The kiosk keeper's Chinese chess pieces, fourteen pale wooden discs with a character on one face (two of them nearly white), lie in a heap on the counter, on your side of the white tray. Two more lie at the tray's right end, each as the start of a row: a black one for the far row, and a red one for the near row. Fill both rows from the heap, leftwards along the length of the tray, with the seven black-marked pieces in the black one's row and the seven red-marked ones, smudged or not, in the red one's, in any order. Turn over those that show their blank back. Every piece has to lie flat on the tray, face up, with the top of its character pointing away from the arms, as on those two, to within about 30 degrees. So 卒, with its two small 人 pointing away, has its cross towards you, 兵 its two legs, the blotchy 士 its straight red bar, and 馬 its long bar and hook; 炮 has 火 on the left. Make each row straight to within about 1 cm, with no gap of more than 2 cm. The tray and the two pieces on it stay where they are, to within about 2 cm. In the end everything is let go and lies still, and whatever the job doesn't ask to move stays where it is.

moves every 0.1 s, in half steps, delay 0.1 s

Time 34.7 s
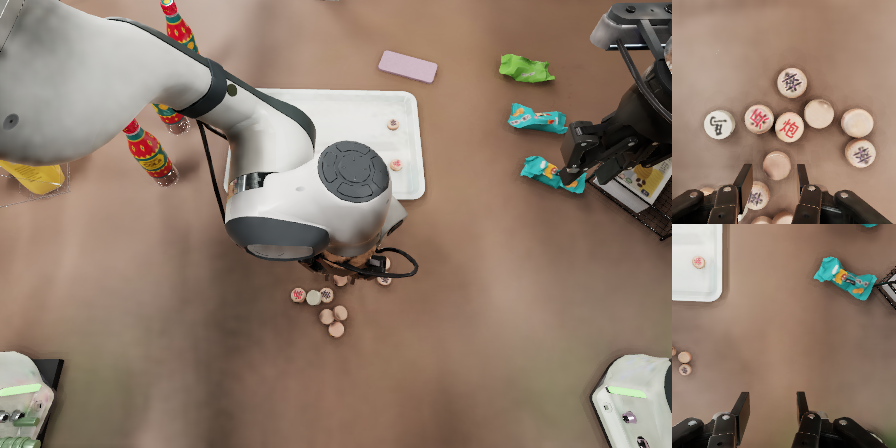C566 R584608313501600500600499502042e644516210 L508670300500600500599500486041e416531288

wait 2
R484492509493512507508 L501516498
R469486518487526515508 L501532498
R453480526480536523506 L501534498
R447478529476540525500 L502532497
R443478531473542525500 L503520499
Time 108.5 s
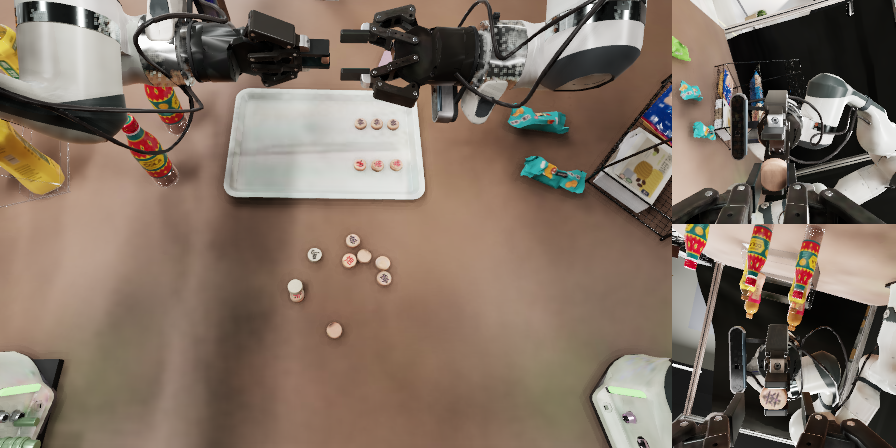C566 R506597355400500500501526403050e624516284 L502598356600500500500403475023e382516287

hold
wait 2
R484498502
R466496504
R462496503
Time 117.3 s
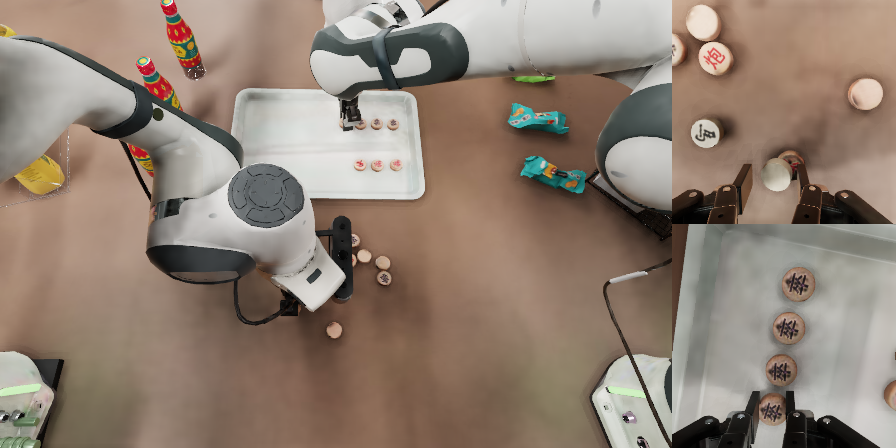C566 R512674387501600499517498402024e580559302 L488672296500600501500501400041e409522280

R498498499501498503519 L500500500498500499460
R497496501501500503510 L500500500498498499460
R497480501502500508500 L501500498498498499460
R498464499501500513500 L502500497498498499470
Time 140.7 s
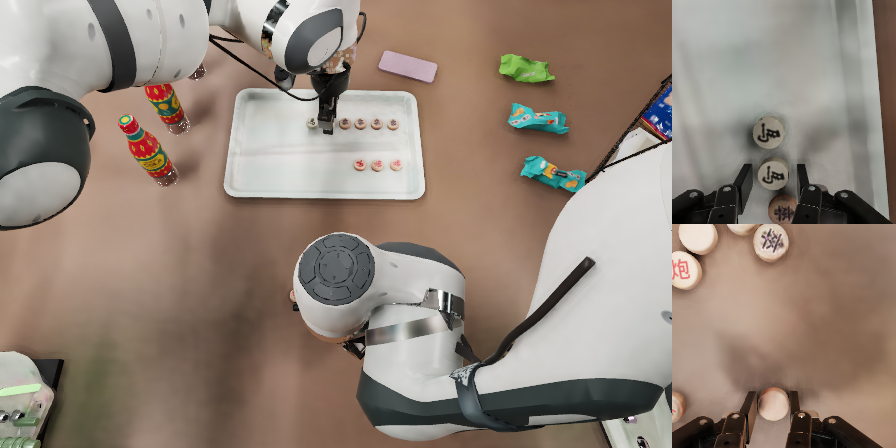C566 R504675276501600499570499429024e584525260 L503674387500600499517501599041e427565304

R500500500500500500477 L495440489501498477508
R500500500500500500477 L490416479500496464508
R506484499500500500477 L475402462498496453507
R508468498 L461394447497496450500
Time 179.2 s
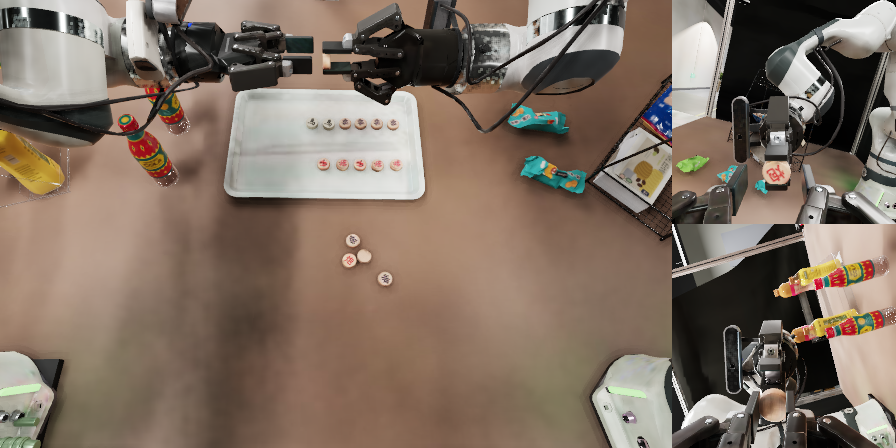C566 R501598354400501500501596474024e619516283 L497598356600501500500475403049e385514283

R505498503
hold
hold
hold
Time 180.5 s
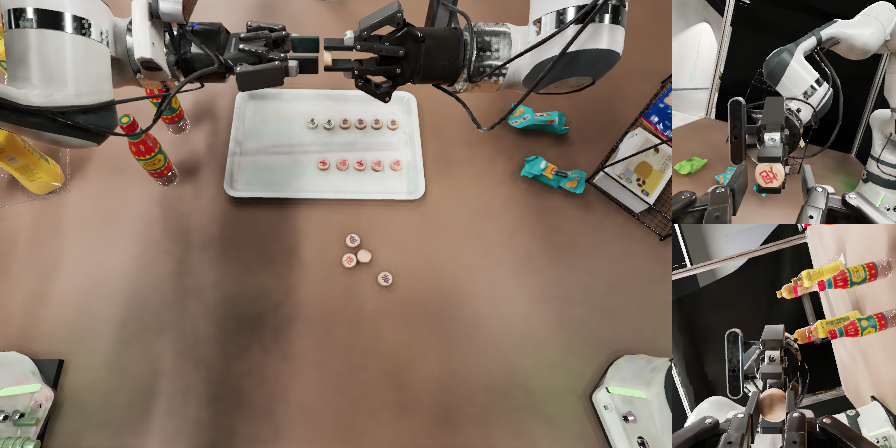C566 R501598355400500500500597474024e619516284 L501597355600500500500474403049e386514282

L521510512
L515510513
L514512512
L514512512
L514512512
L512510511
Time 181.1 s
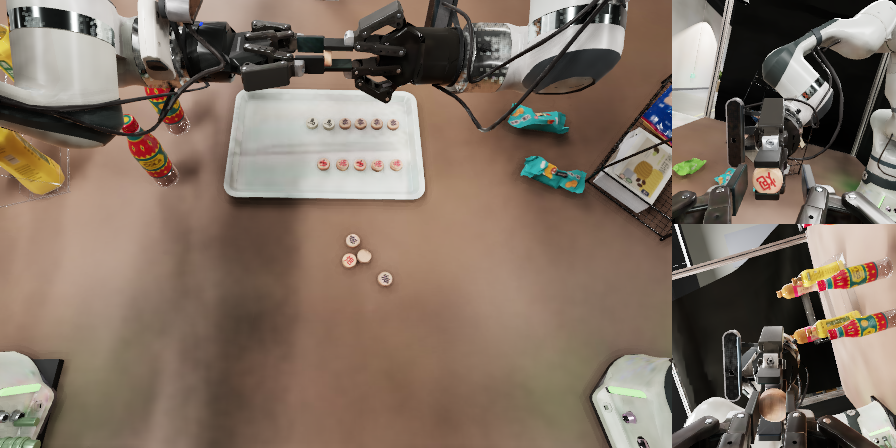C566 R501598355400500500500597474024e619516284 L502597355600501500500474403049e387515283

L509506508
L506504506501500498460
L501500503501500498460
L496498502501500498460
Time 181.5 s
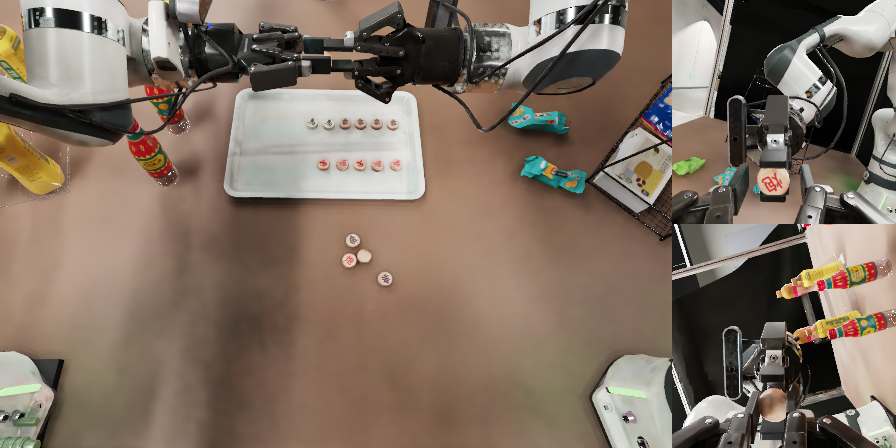C566 R501598355400500500500597474024e619516284 L504598356600501500500474403042e388516284

L496496499501500498462
L497496498501500498472
L496498499501500498476
R498500499501500498518 L496498499503500499476
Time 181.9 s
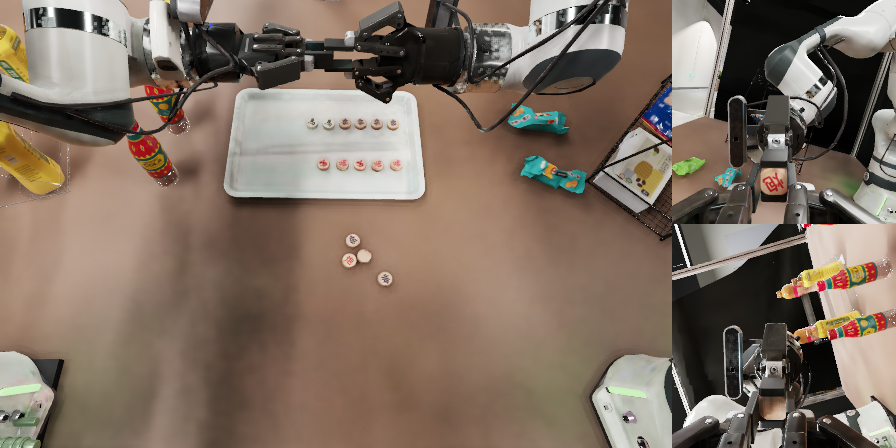C566 R501598355400500500500597474024e619516284 L504598357600500500500474404024e388516285

R498500499501500498518 L496498499503500499476
R498500499501500498518 L496498499
R498500499501500498511 L498498496
R514500497 L488498492
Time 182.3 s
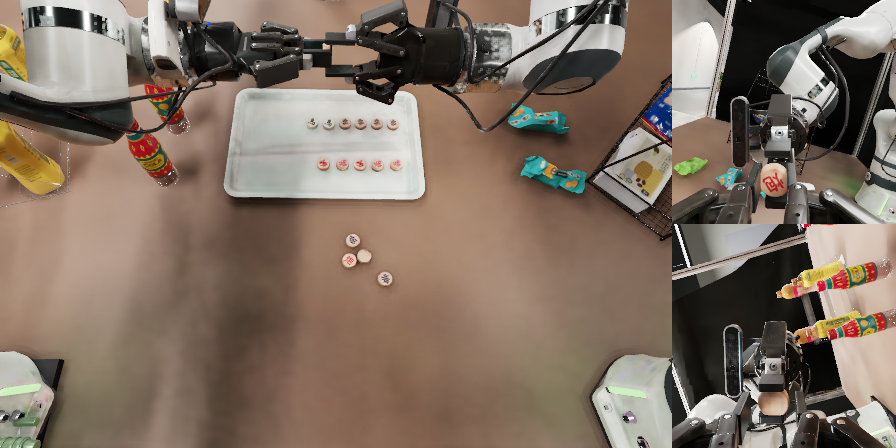C566 R501598355400500500500597474042e620516284 L503598357600500501501474403024e387516285

R530500498 L477498492
R551502496504498493500 L455502491504504508490
R571502495507496490500 L437504489507508514490
R574512480515490478500 L431516485514514529490
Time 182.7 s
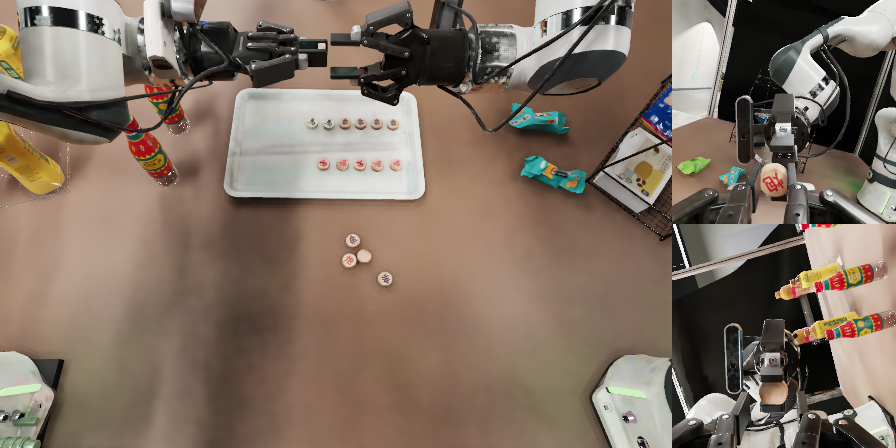C566 R505599355400503500502597475042e620515282 L500599358600502500500476403024e386515284

R567522465520486467500 L432526483518516538490
R552530451524482461500 L439538483520518545490
R542540444527482456500 L446546483521520548490
R536544442529482454500 L451554484521522548490
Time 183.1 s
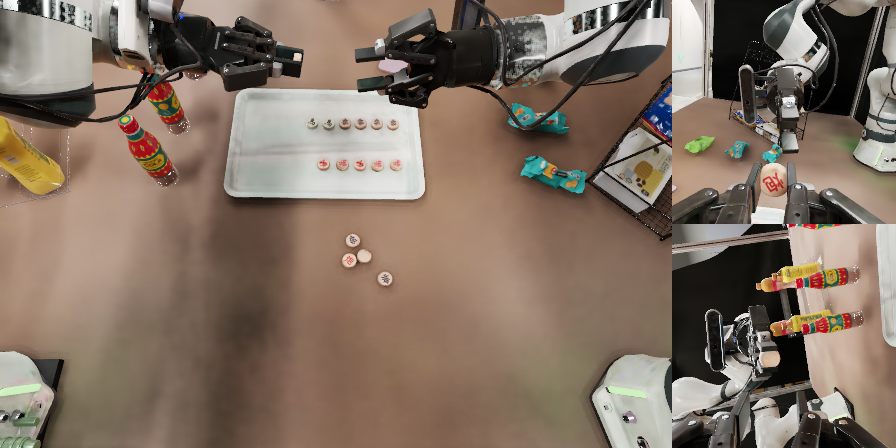C566 R513603350402518492519597488042e622513276 L491605357597521492494488401024e384514282

R530548441530480455500 L455558489521522548490
R526552440530478455500 L462562496522522546490
R522554442532476456500 L466564501522524546490
R521556444531476458500 L473566504523524544490
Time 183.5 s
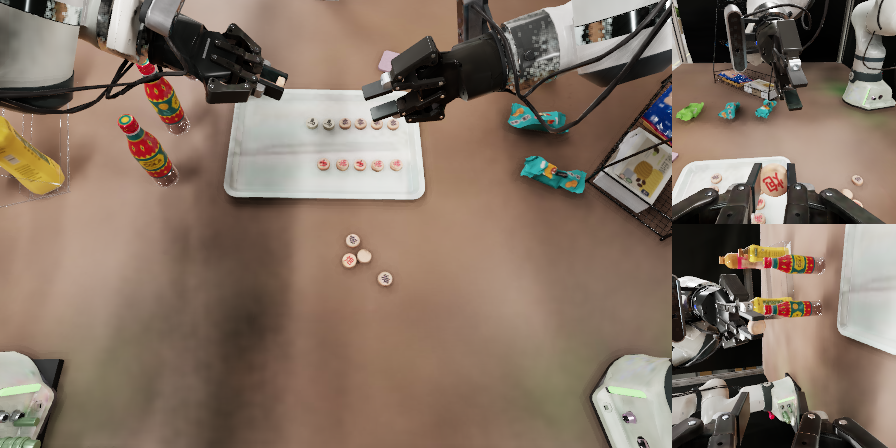C566 R517610342408537486537593503042e622510269 L485613355590541485484498401024e384513280

R520558449532474459500 L478570507523526544490
R519562450531474461500 L483576510523526544490
R517564453531472461500 L488580514524528543490
R515566457533470462500 L490584518524528543490
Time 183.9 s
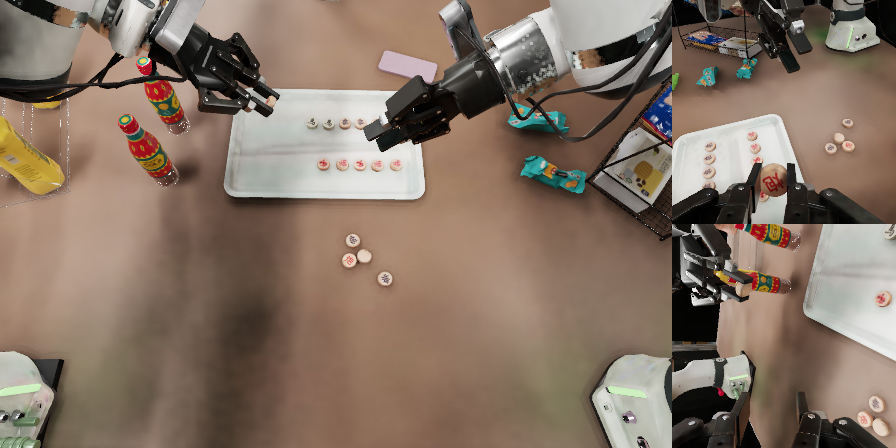C566 R519620332421558480553581526042e621509265 L480624354575563479467507406024e385514282

R512566460532470464500 L494584520524528543490
R510566463532470464500 L495586521524528540490
R508568467531468465500 L496584524524528540490
R504572469530468467500 L497584527524530540490
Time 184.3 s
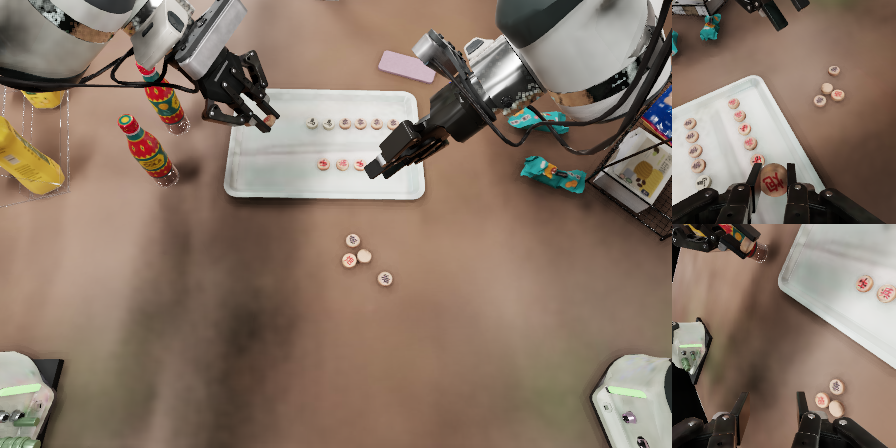C566 R521628325435572477559567545042e619509264 L479634355559577477452511413024e389516285

R501576474530468467500 L498584528526530540490
R497580476528468469500 L500584529526530540490
R493580478528468469500 L503584528526530540490
R490580479527466470500 L503584528528530538490
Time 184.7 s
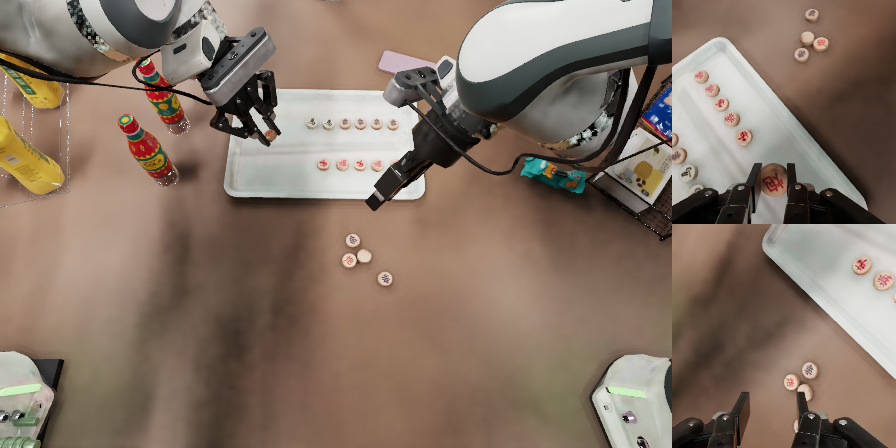C566 R522639319453585479558549565042e617510265 L477646356539590479435511425024e394520289

R487580479527466470500 L504584529528530538490
R486580481527466470500 L504584529529528539490
R485580483526466472500 L507582529529528539490
R484580484526468472500 L514580529530528537490
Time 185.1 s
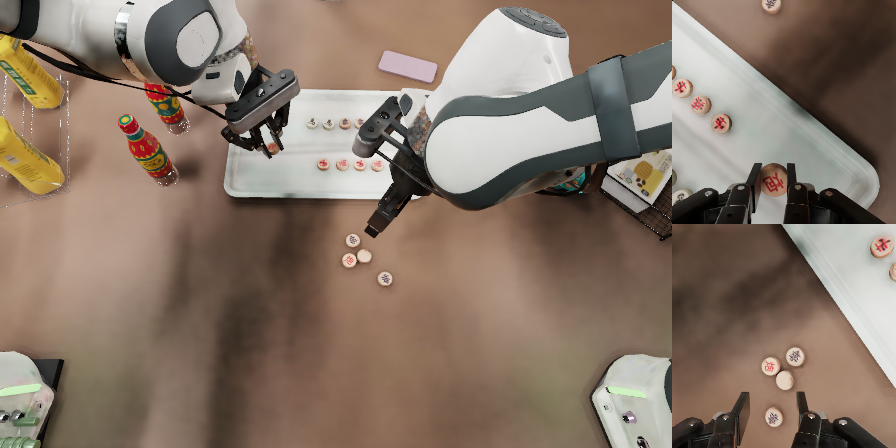C566 R523650314472595483550529582042e612513270 L477658357519597486422507438024e402525292

R483578489525468473500 L520576528530526535490
R479558498517478482500 L518556527524518526490
R476552503514482486500 L520544523516510516490
R477546509516484487500 L519532525510504509490
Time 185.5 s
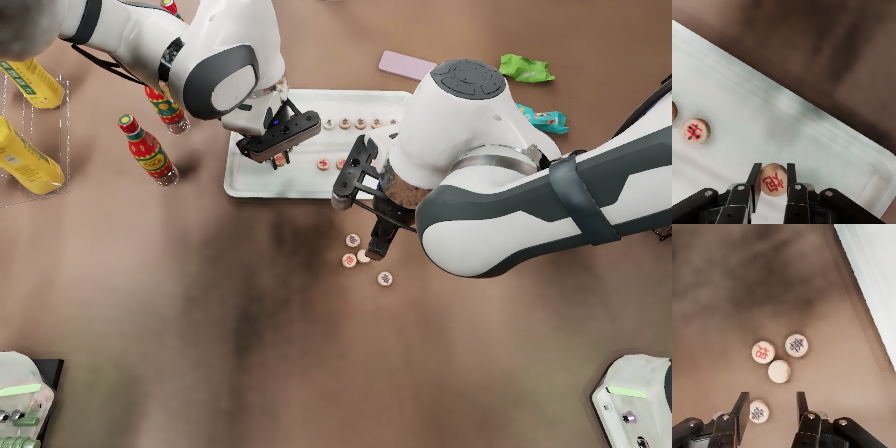C566 R524661309490599491537512592042e606516274 L480669358503600496413500451024e411531293

R479544510516484487500 L517526526508500506490
R477540506512486489500 L513522523508498506490
R478534507510490492500 L510516521508516506490
R481530511506494494500 L508510517507532504490
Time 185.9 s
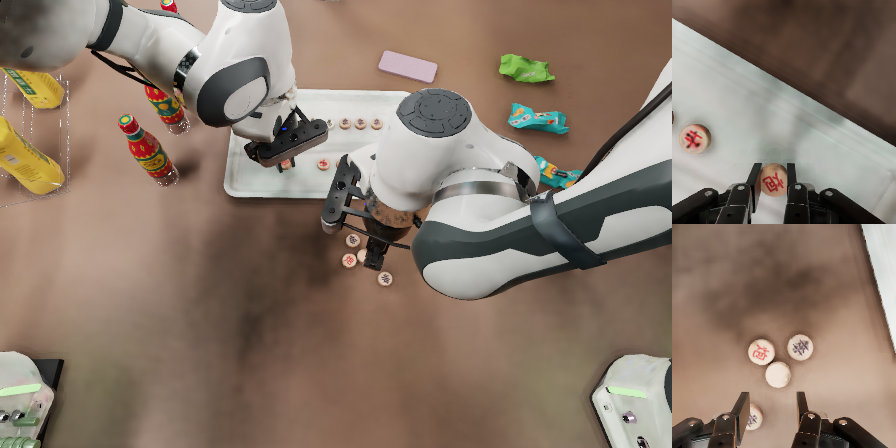C566 R523666308497600497530504595042e601518275 L481672359501600497412500453024e413534295

R483528515506496494500 L506506516508546503490
R483526515505496496500 L505502513506552502490
R482526512505496496500 L505502513504554501490
R483526510505496496500 L505502513504550501490
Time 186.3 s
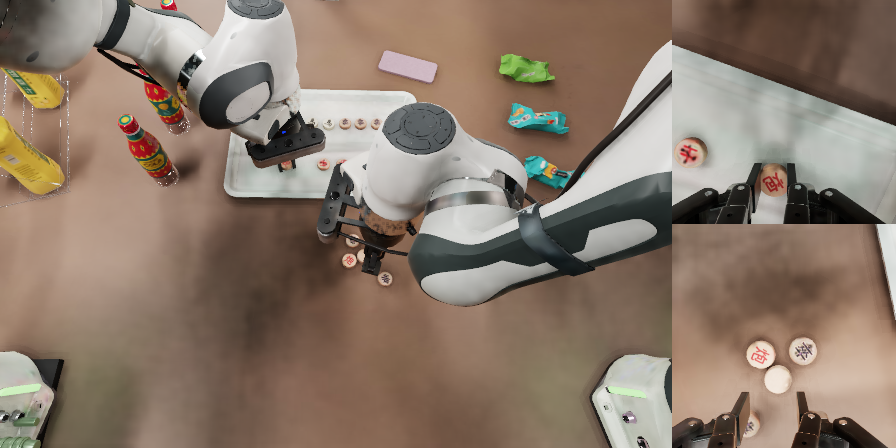C566 R523669308499600498528502596042e599520276 L481673359500600498404500470024e413535295

R483520510504498498500 L503502514503582499490
R482514512 L504502512503614499490
R484510513 L504502512503592499490
R483506515 L501502513502556501490
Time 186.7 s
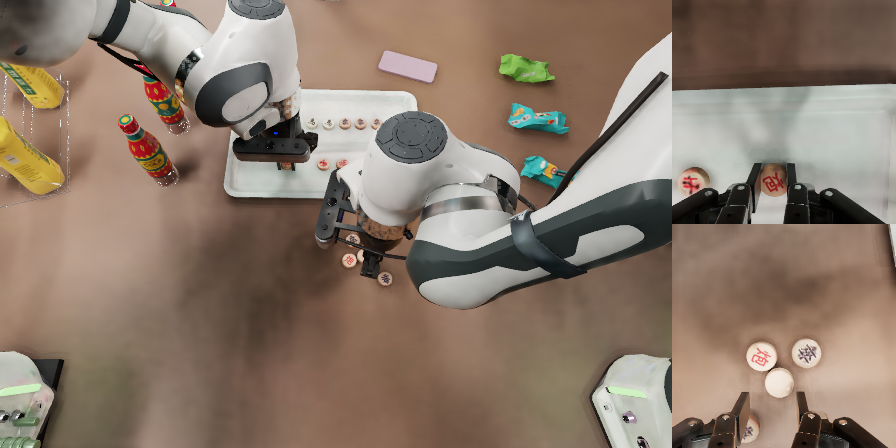C566 R523671308501600499526501597042e598521277 L481673359500600499401501511024e411535298

R484506513 L502504511503528502490
R484506513 L504504508503514502490
R486508510 L504502508503510502490
R491506506 L504502508503508502490
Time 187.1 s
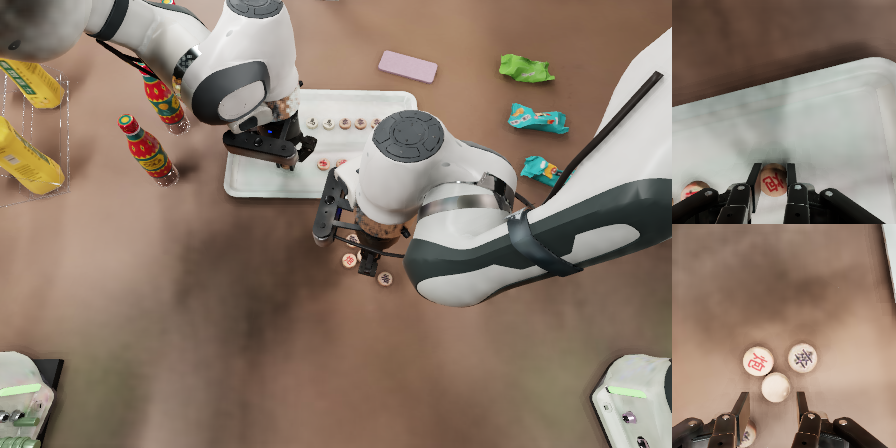C566 R522671309501600500526500596042e597522277 L481673360501600499404501527024e410535299

R495504504 L503502509
L503502507
L501502503
hold
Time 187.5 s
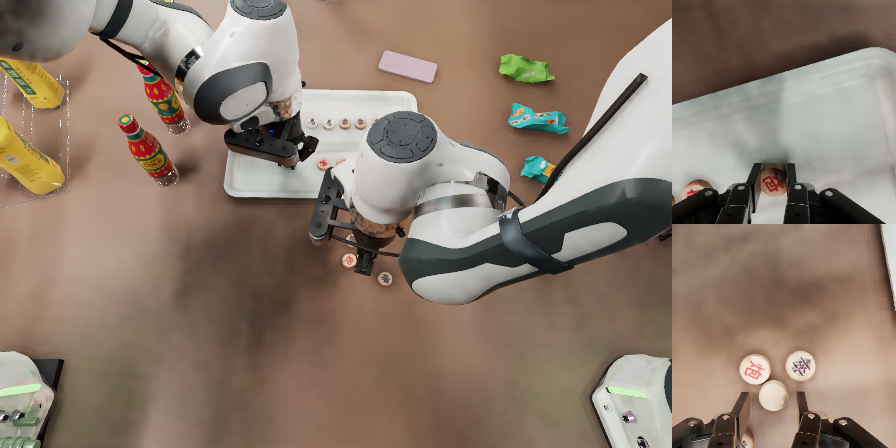C566 R521672310501600500527500596042e596522278 L482673361500600500404500529024e410536300

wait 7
R502512497 L498502499
R504524498 L498508499
R504524498 L498508499
R502522497 L500506500
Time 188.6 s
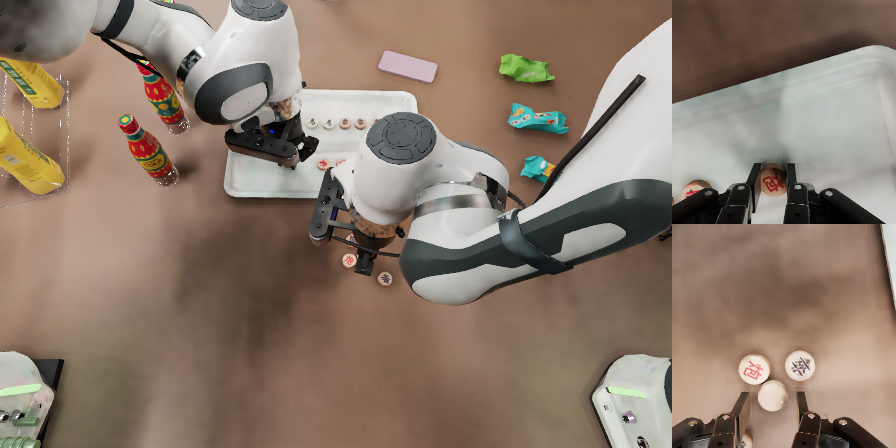C566 R521673310501600500526499596042e595523278 L482674361500600500404500529024e410536300

R499516497 L500504500
R498512499
R498508499
R500504500
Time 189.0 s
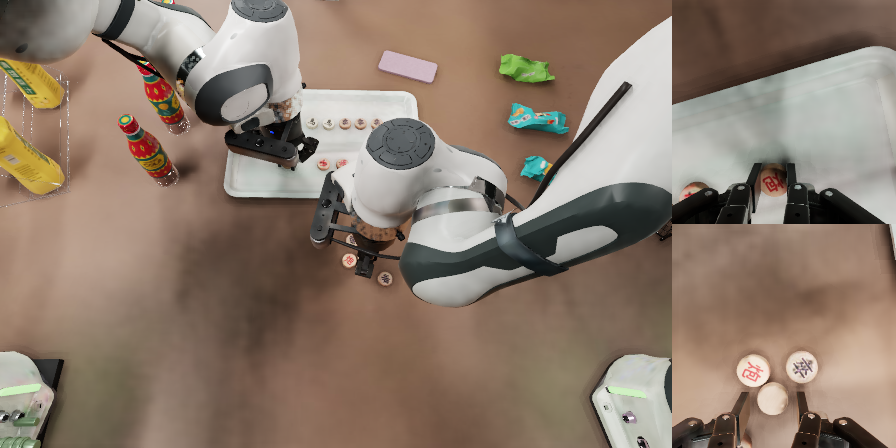C566 R521675310501600500526500596042e595524279 L482674361500600500404500529024e410536300

L502504501500498500517
L502504501500498500517
R500500500500500500460 L502502501500498500517
R500500500500500500460 L502502501500498500511
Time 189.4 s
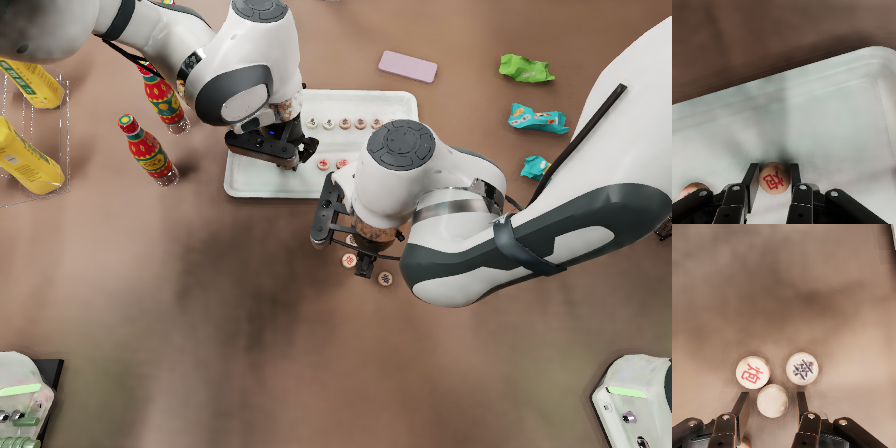C566 R521675310501600500527500596039e594524279 L482674361500600500404500529039e410536300

R500500500500500500462 L502486501498494496500
R500500500500500500471 L500470500494488494500
R501500498501500498477 L499454497488474485500
R501500498501500498477 L497438491481464478500e442466504
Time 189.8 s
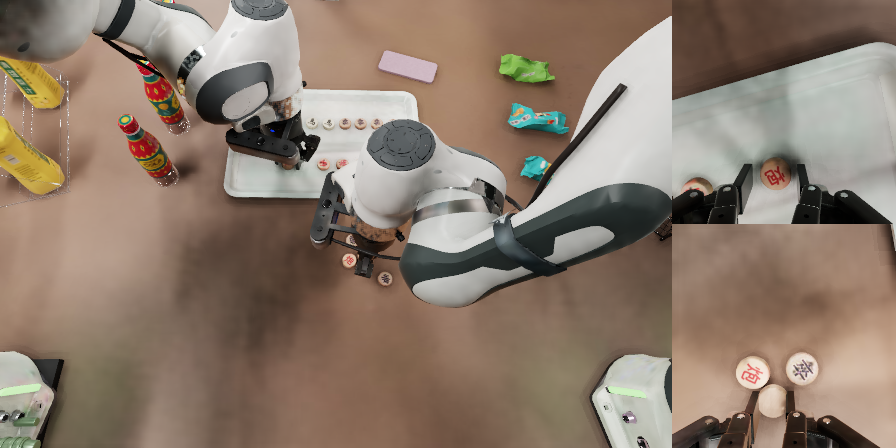C566 R521675310500600500527500596024e594524279 L482673362501600499404501527041e409536300

R504484498500500500477 L493428486476458474508e431458502
R508468496 L486422481475454473508
R510444499492512512490 L482422476473454475507
R513420502484524520490 L482424469475454476500
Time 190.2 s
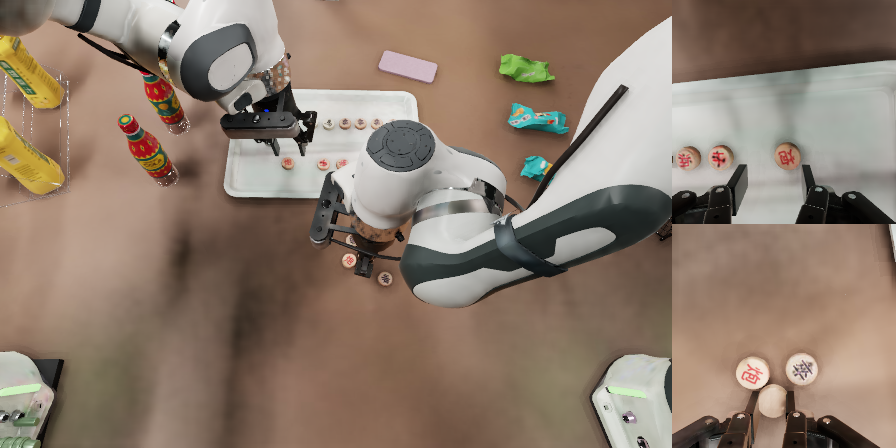C566 R521674310500600500528500596024e596523279 L484664363517598489402518503049e402533302

R514404507478530529490 L485426466474456478500
R518398517476532532490 L483426464474456478500
R517400521476534532490 L482428466472456477500
R515402520476534532490 L480428469472454477500
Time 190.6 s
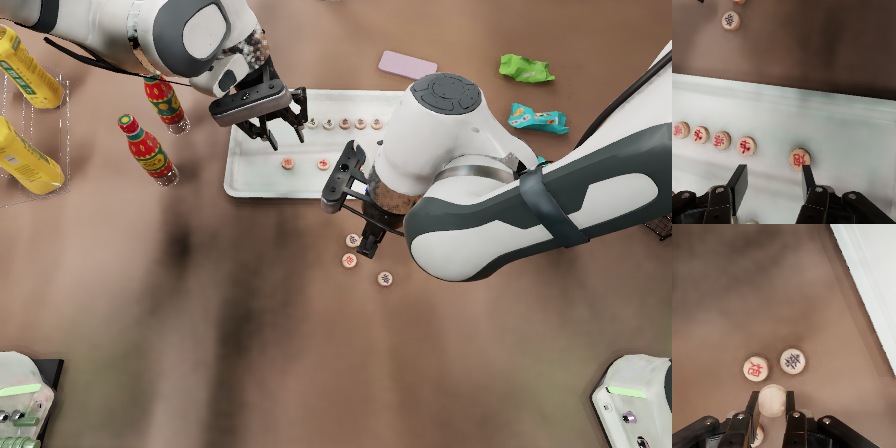C566 R521661313483598490545517588024e605518277 L484655361533593482407529478049e395528301

R512406518476532532490 L477428470471456478500
R509408516475532534490 L477430470473458479500
R507406514473532533490 L477430470473458479500e446458461
R504406515473530533490 L480430469471458478500e449458458
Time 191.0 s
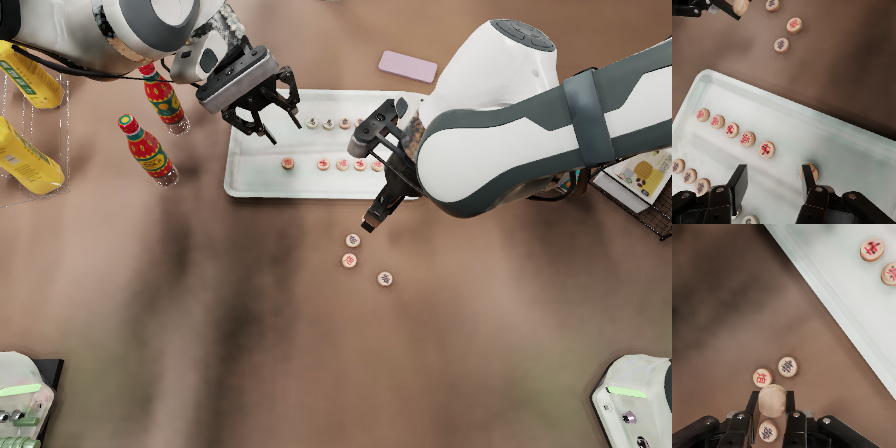C566 R521651318467593485556533576024e612514273 L484646360547586479417534457049e389525299

R499404516473530533490 L479432471470458480500
R493404517474530535490 L477434473468456479500
R488404521473530537490 L479434474467458480500
R484404523472530539490 L479434474467458480500
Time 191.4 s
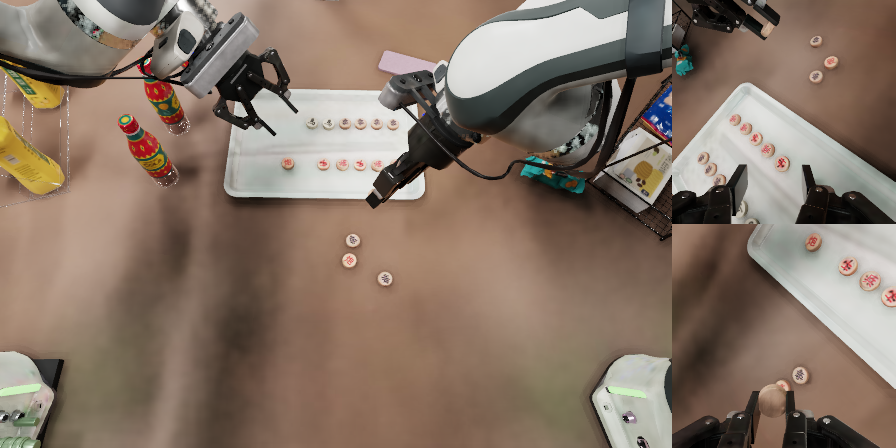C566 R522639323450584481563551558024e617511267 L484637359562575477432536436049e384521296

R482404531473530540490 L481436475467458480500
R478402536472530541490 L481436475467458480500
R475404541474530543490 L482438476466460479500
R471404546473528544490 L481440478463460480500
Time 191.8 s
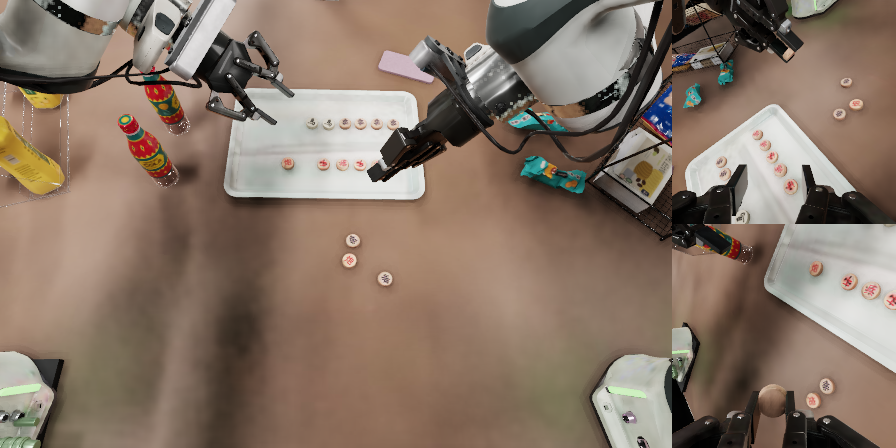C566 R521627328431570481562570535024e620509264 L485626358577561479453531418049e380517291

R468406548473528544490 L483440482463462480500
R465408551474528545490 L485442483461462479500
R463412555473526547490 L488442485462464477500
R463414559473526547490 L488444485461464476500
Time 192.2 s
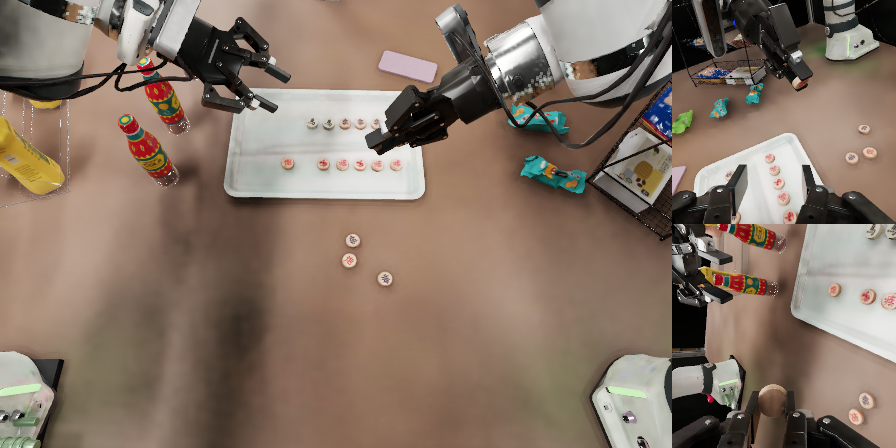C566 R518617335417554485552584514024e621509265 L485616357587545482471520406049e378515287

R459418564474524550490 L492446487461466476500
R457422567473524551490 L493448488459468475500
R453426570473524551490 L497450491459470475500
R452428571473522551490 L498452492457472474500
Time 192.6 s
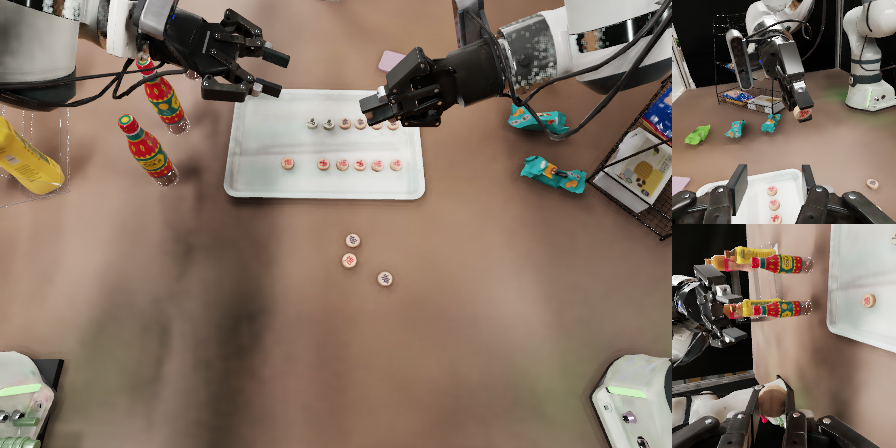C566 R514609343407535491535593494024e622510269 L487607357595527487486505401049e378514285

R446430570473520554490 L504454493459474472500
R441430569475520555490 L509456494457474471500
R440442556480516547490 L513468495460478473500
R444456544490512537490 L516482494464482475500
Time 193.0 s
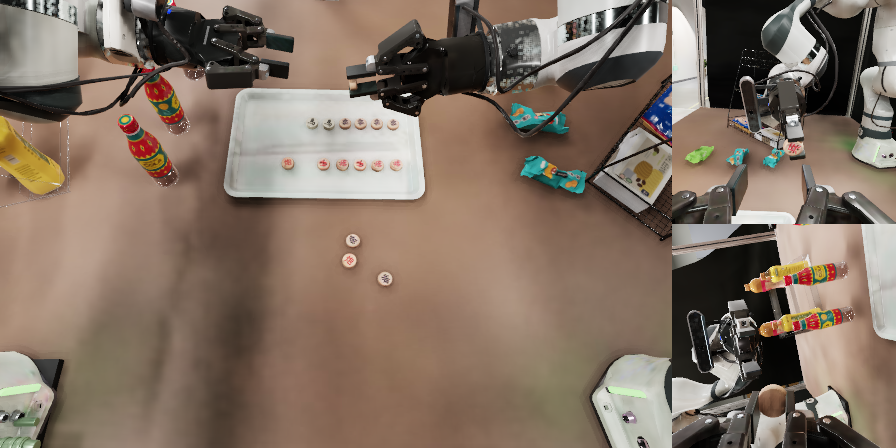C566 R508602350401513497514596476024e621513277 L491598357599509494495487401049e377514285

R447462532495508528490 L515494496468484479500
R457464524500504522490 L507504500477488487500
R468466519503504517490 L506512502483490493500
R476466518504504515490 L506514502488492499500
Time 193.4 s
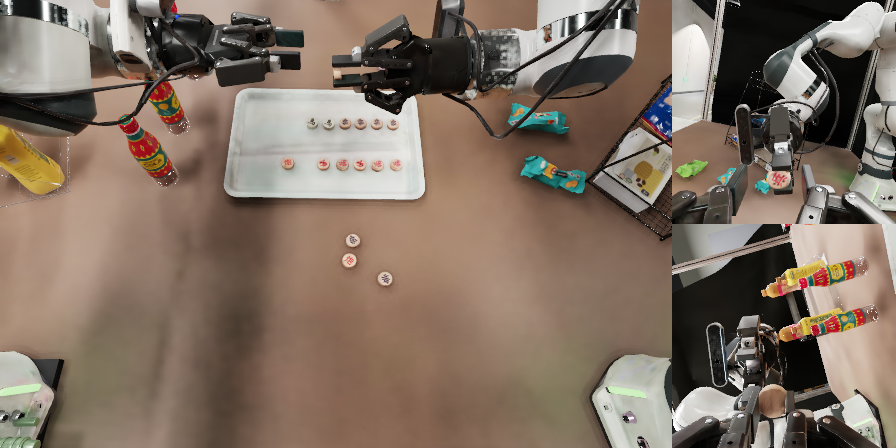C566 R504602352400507499507596472024e621515282 L494596356600500497497478402049e377514286

R482466517504504512490 L509512501490494501500
R484466513504504512490 L513512502492494502500
R484466513504502512490 L516512506493494503500
R488474511505502511490 L516514506493494503500
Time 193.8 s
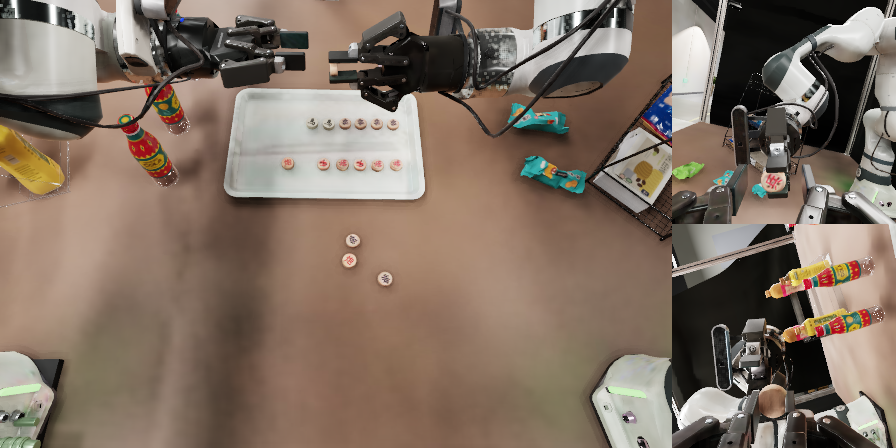C566 R503600353400505499505596472024e621516282 L496595356600498497497477403049e377515287

R494484508503502507490 L512518508493492503500
R498494506 L506520509494492506500
R502498504 L502522508494492506500
L502522508496492507500
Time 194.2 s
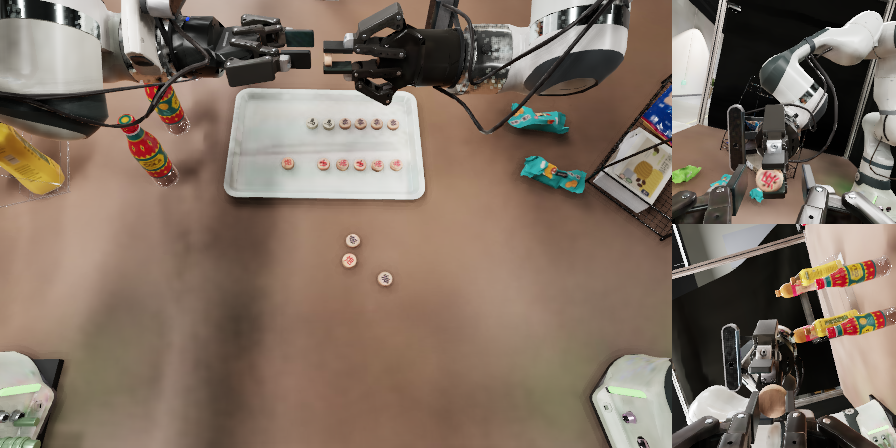C566 R501598354400501500501597474024e620516283 L497595356600497497496476403049e378515288

L500522507496492507500
L500522507496492507500
L501518503496494507500
L500514500497496505500
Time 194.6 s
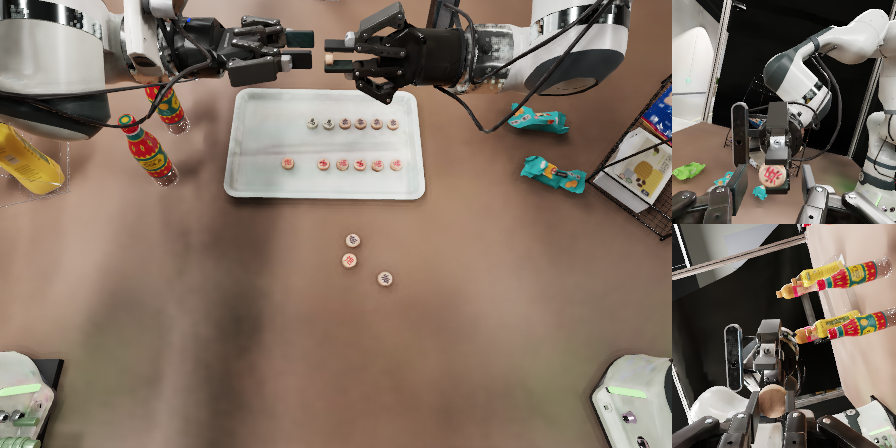C566 R501597354400501501501597474024e621516283 L498596357600498499499475403049e378515288

L498508499
L497504498
L497502498
L497500498
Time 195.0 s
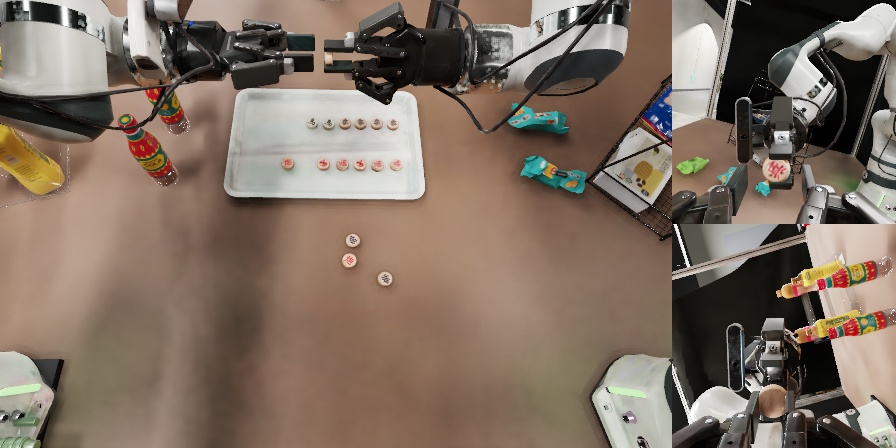C566 R501597354400501500501597474024e621516283 L498597357600500500500474403049e378515288

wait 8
L516498501
L533500501
L539502502
L541502504
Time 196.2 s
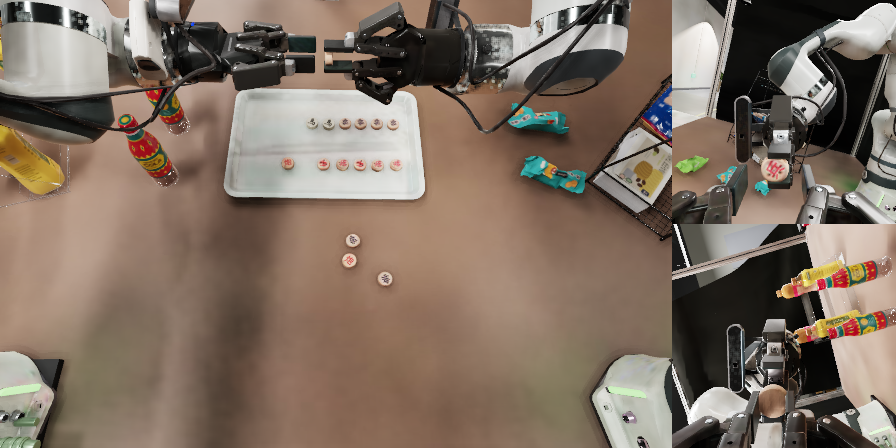C566 R501597354400501500501597474024e621516283 L500597356600501500500474403049e378515288

L532502507
L522504510
L517506511
L514508512
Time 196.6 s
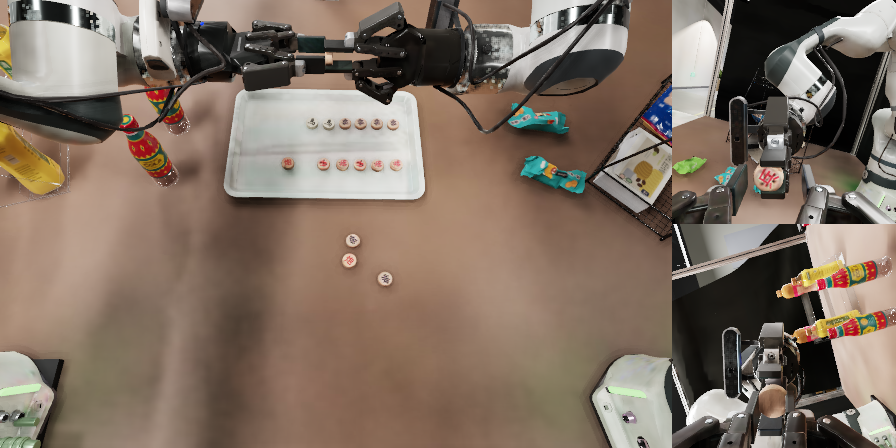C566 R501597354400501500501597474024e621516283 L502597355600501500500474403049e379516288

L515506510
L513506509
L510504507
L507502504
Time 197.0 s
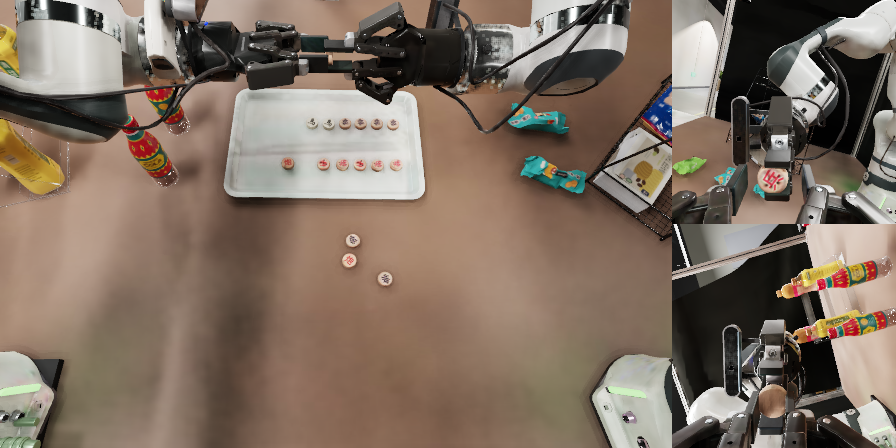C566 R501597354400501500501597474024e621516283 L503597357600500500500473404049e379517290

L503502502503500499460
L501500498503500499460
L499500497504500501460
L498500496503500499462
